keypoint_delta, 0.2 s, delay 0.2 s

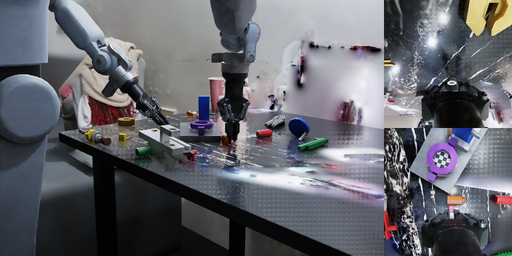R 110 289 1148, -3 100 1, 86 2 52, 11. L -82 290 1334, 66 70 -26, 36 0 93, 23. Camera 304, 0 22 98, 100 0 0

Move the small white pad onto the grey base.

R500502499510500504491500492 L500501500505499514494499486
